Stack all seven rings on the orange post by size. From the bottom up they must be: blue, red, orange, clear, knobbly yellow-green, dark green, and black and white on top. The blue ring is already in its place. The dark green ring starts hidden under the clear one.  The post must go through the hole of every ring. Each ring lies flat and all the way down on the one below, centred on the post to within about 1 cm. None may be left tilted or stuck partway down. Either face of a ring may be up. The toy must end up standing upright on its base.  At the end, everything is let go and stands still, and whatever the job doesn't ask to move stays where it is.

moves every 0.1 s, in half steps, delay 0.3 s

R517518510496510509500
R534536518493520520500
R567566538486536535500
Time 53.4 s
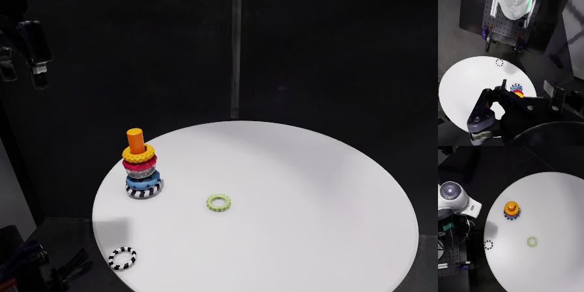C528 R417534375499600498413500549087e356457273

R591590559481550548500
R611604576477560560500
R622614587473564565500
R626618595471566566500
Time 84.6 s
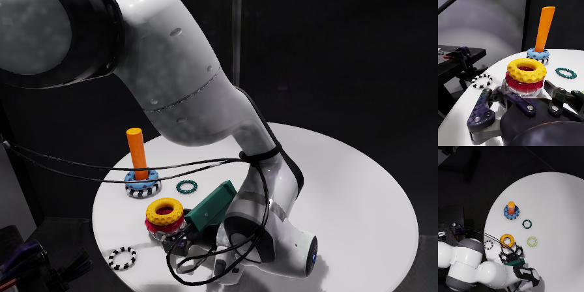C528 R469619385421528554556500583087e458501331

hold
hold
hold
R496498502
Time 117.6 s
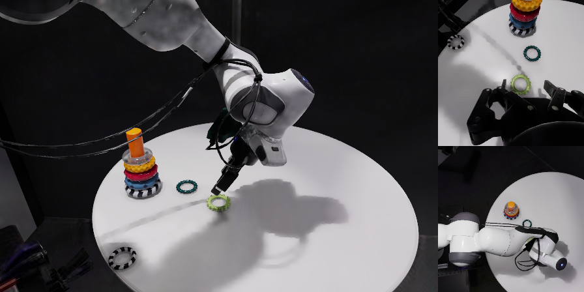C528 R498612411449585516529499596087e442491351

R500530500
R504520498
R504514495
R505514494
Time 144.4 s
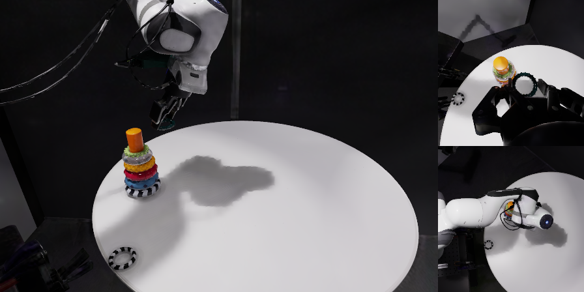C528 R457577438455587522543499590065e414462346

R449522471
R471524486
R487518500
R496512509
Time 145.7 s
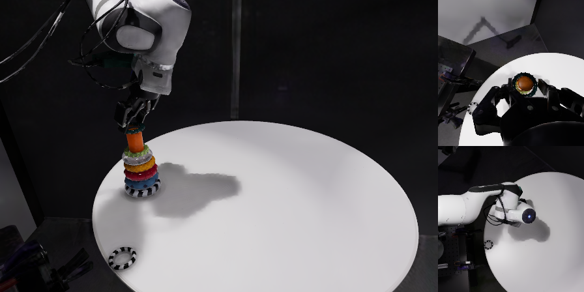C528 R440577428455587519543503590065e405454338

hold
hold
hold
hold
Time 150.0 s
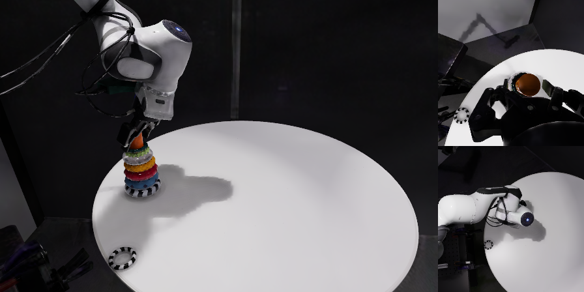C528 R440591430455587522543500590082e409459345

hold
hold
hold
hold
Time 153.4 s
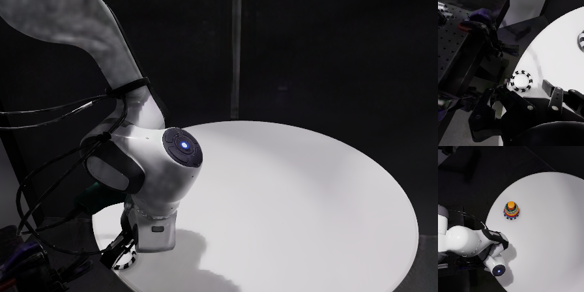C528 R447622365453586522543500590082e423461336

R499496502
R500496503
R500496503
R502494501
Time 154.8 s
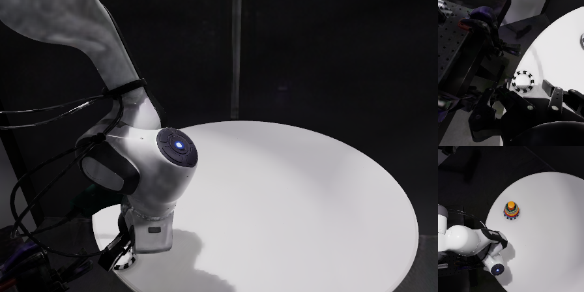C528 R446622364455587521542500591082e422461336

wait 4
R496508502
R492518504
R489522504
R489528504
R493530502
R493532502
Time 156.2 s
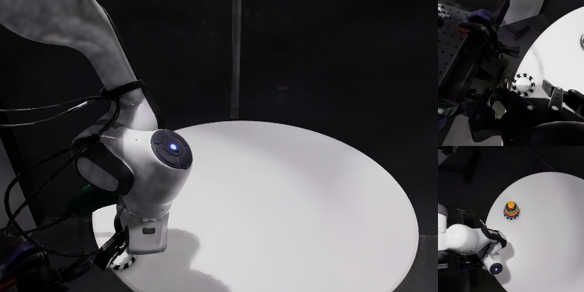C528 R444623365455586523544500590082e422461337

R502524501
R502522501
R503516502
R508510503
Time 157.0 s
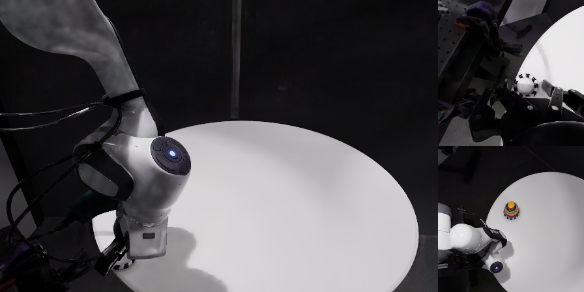C528 R443627365455587521542501591082e424463339

R498494499
R497494500
R497494500
R497494500
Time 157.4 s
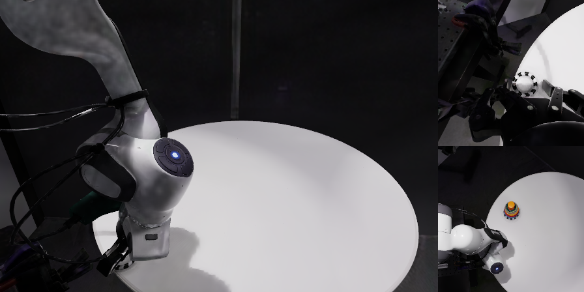C528 R444627365455587521543500590082e425464339

R497494500
R497494500
R497494500
R497494500500500500460
R497494500500500500460
R497494500500500500460
R497494500500500500474
R496496499500500500479
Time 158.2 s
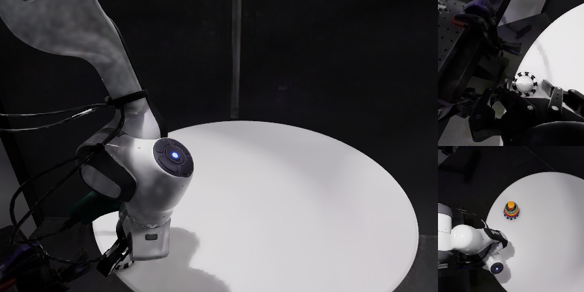C528 R444627365455587521543500590073e425464339

R496496499499500502479
R494498498499500502479
R497498498
hold
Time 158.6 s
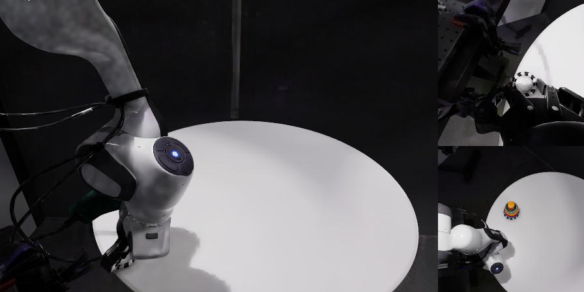C528 R444627365455587522543500590060e425464339

hold
hold
hold
hold
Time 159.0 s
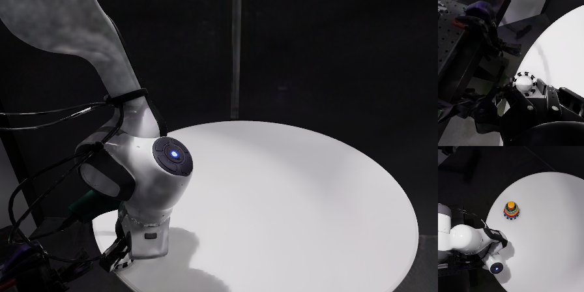C528 R444626365455586522543500590060e424463339

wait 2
R500472500
R500444503
R500400527
R499366552
R495350584
R491346606
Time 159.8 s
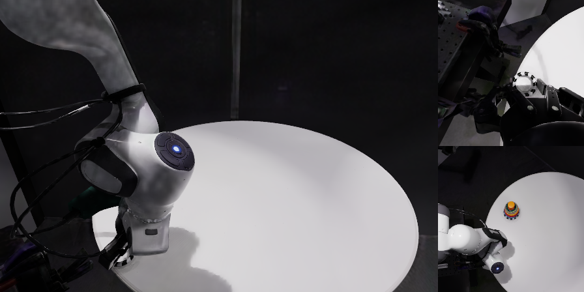C528 R444623365454586520543501591060e422461337

R488362622
R490380633
R496394642
R502404650
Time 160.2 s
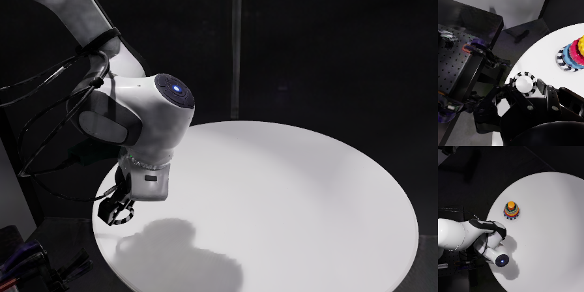C528 R444605375454586521543501590060e410453329

R506408655
R508408656
R507428653
R508450652
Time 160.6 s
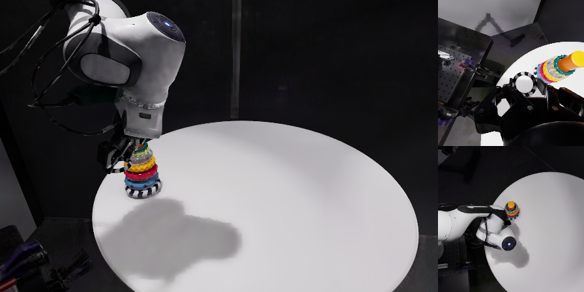C528 R440583397455587522543500590060e400448324

R511494628
R514532608
R515558576
R516566555
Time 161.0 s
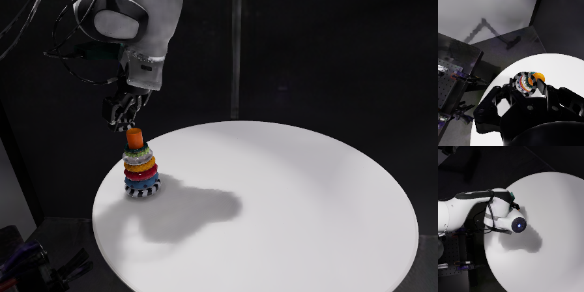C528 R439568418456587523544499590060e399449326

R519558542
R518546536
R516532535
R514524535
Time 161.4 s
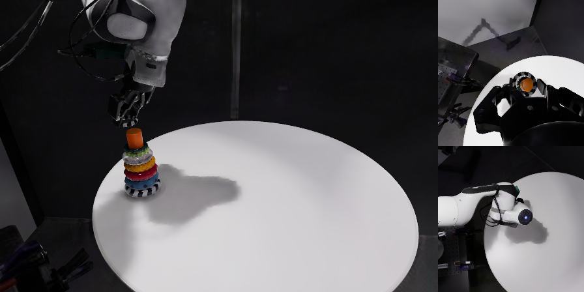C528 R438572425455587520543501590060e402452333

R514520535
R512520534
R513520532
R513520532
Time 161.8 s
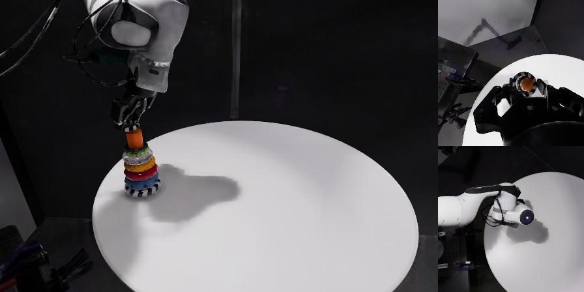C528 R439574425454587519543503590060e404453335

R510520530
R508516523
R504510515
R502504507
hold
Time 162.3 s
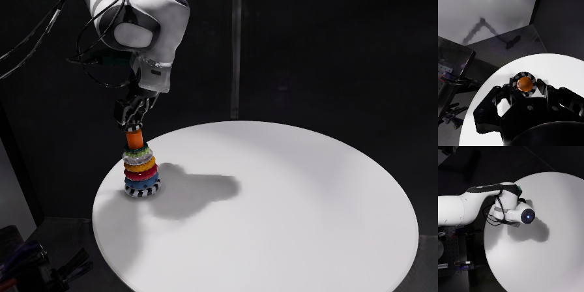C528 R440576428455587520543501590060e405454337

R498492496
R499492494
R498492493
R498492493
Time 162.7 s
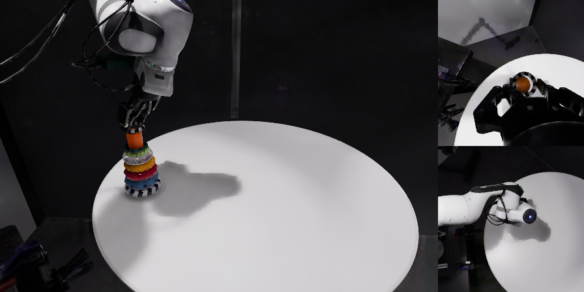C528 R441578430455587521543501590060e407455339

R498492493
R498492493
R498494493
R498496493
R496500492
R496502492
R498502493
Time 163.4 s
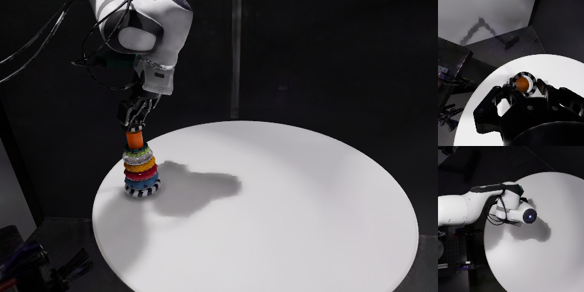C528 R441577431455587521543500590060e406455339

hold
hold
hold
hold
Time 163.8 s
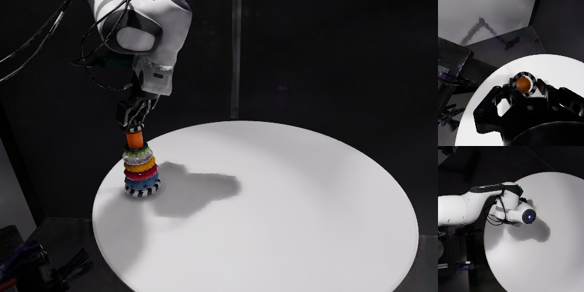C528 R440577430455587521543500590060e406455338

R502508501
R502516501
R502522501
R503530502
R505544504
R506558505
R507562508
R506562509
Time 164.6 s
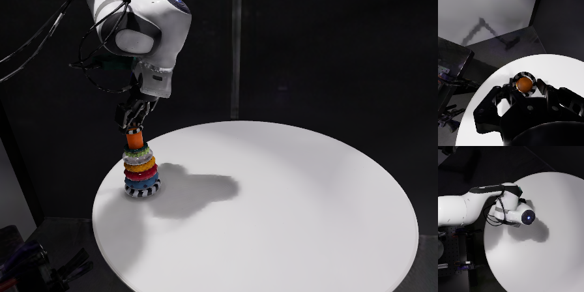C528 R440578429454586521543501590060e406455338

R506554509
R504544511
R503532512
R502524514
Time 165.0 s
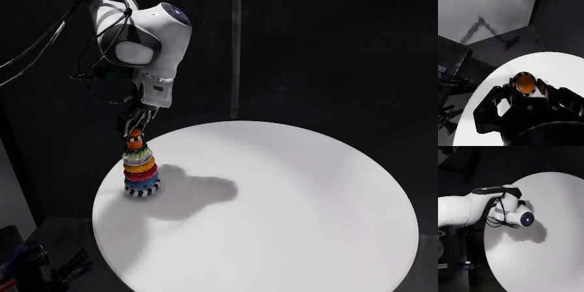C528 R440584428455586521543500590060e407456340

R502518514
R502518514
R502516514
R502512511
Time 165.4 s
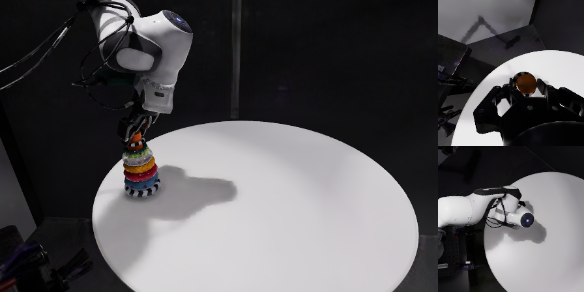C528 R440586428454586521543501590060e408457341

R503508510
R505502506
R503498502
R502496501
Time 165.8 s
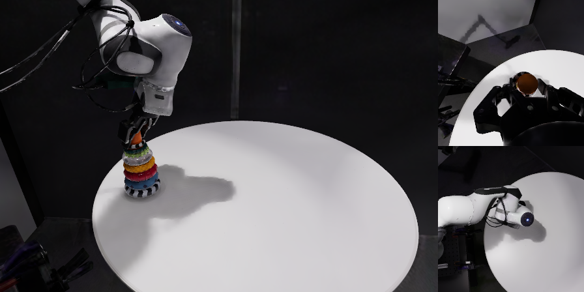C528 R440589429455587521543501590060e409458343

R500496497
R500496497
R500496497
R500496497
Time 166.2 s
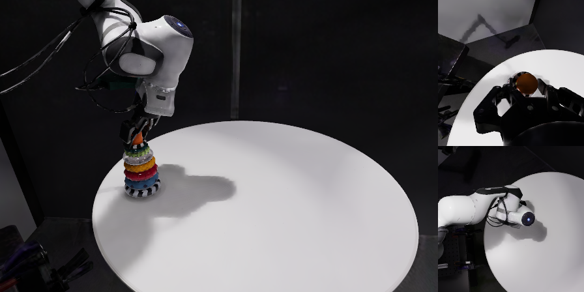C528 R441589430455587521543500590060e410458343

R500496497
R500496497
R500496497
R497496498
R497496498
R497496498
R497496498500498500528
R497496498500498500528
R497496498500500500528
R497496498500500500520
R497496498500500500507
R497498498
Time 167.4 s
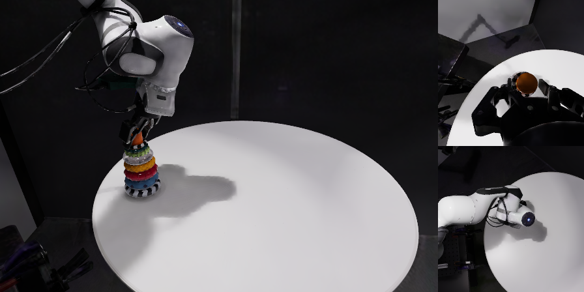C528 R441589430455587521543500590074e410458343

R497500498
R498502496
R498502496
R498502496
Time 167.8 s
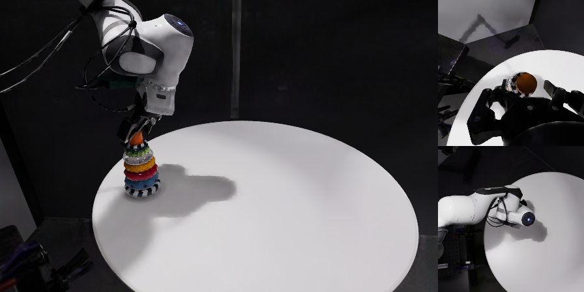C528 R441588430455587521543500590087e410458343

hold
hold
R527498488
R552496477
R585484461
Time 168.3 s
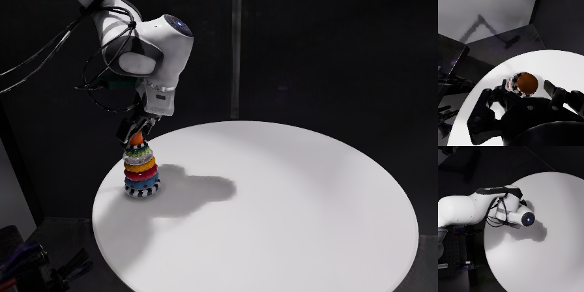C528 R440589429455587521543500590087e410458343

R607472451
R604460455
R588454463
R562460477
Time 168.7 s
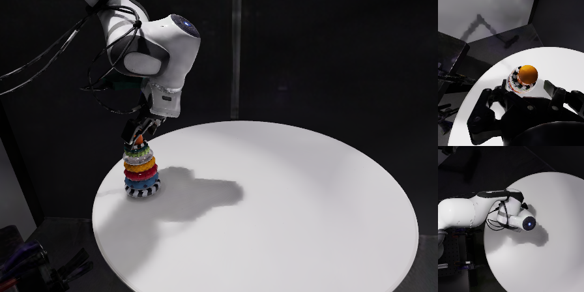C528 R446588426455586523544500590087e411458342

R544468485497494498500
R530482490495494496500
R524490491494494498500
R520498490494496498500
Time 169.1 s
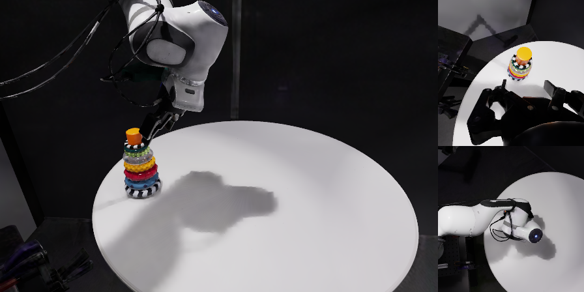C528 R458581421454586524545499589087e413458339

R519502492494496498500
R518504493494496498500
R518504493494496498500
R518504493495498496500
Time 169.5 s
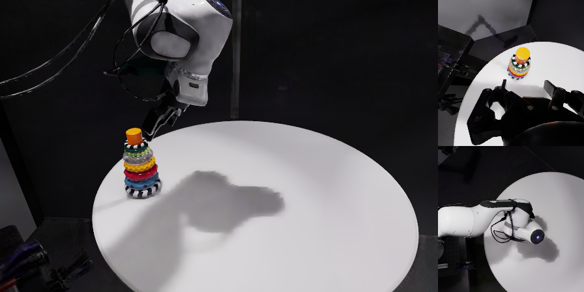C528 R460578420454586524544499590087e413457338

R518506493495498496500
R515506496
R510506500
R505506504
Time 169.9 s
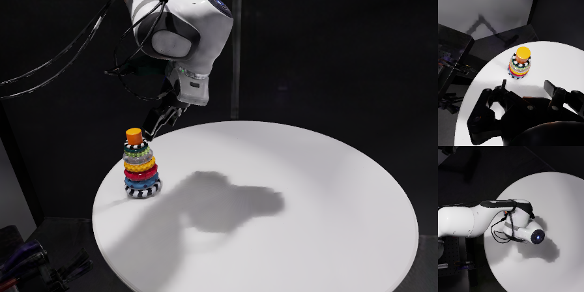C528 R461578420454586523543499590087e413457338

R502508504
R502508504
R500508503
R500504503
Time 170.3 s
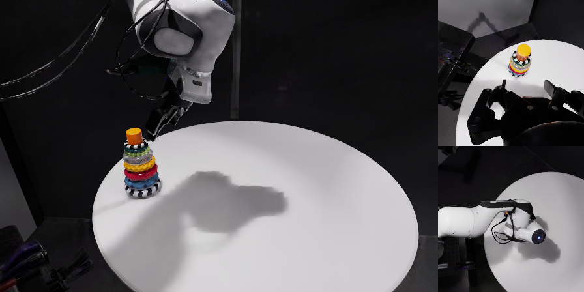C528 R462578419455587522542499591087e413457338

hold
hold
hold
hold
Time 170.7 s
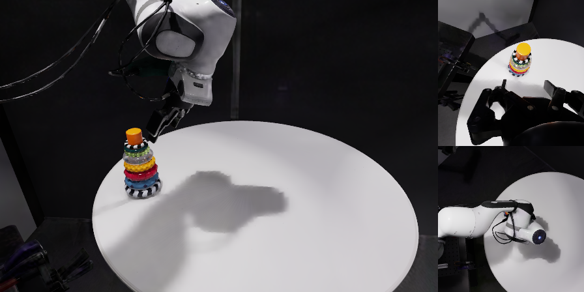C528 R462579419455587521543500590087e414458339

hold
hold
hold
hold
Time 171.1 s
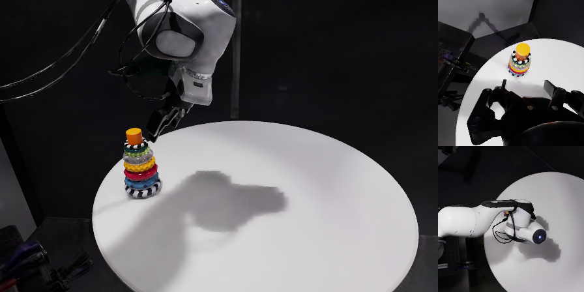C528 R462579419455587521543500590087e414458339

hold
hold
hold
hold
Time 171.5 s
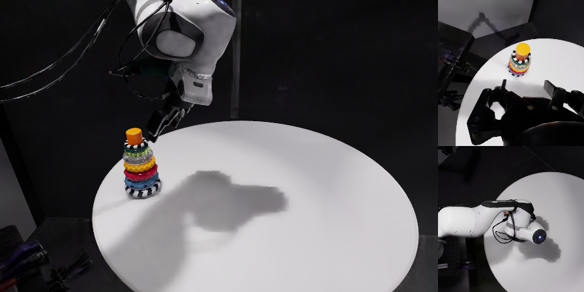C528 R462579419455587521543500590087e414458339

hold
hold
hold
hold
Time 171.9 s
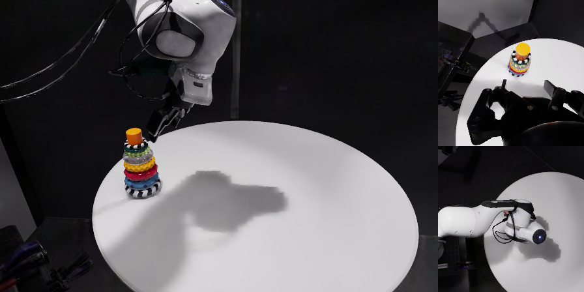C528 R462579419455587521543500590087e414458339

hold
hold
hold
hold
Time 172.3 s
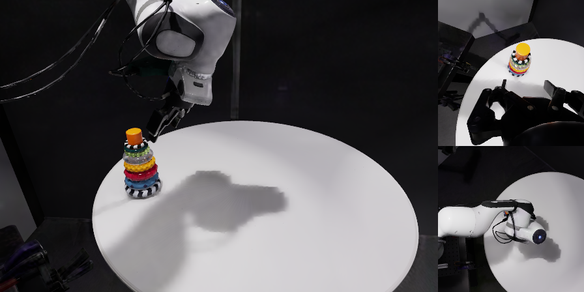C528 R462579419455587521543500590087e414458339

done
